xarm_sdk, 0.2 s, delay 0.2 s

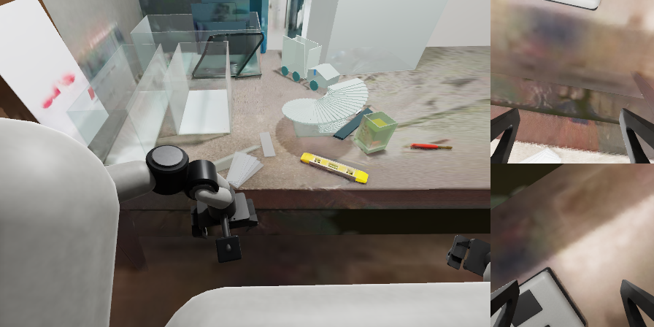R 270 -439 98, 35 -23 -91, -54 -84 0, 89. L 346 109 142, 0 0 -100, -18 98 0, 89. Base. Camera 65 58 650, 70 1 -71, -1 -100 -2
right.set_servo_cartesian([269.9, -439.0, 98.2, 179.9, -24.6, -33.0])
right.set_gripper_position(842)
left.set_servo_cartesian([346.3, 109.2, 142.1, -179.8, 0.2, -169.8])
left.set_gripper_position(842)
base.move(0.0, 0.0, 0.0)

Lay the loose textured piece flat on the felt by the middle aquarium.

right.set_servo_cartesian([269.7, -439.0, 98.1, 179.9, -24.6, -33.0])
left.set_servo_cartesian([346.1, 109.1, 142.2, -179.8, 0.1, -169.9])
base.move(19.6, -3.7, 0.0)
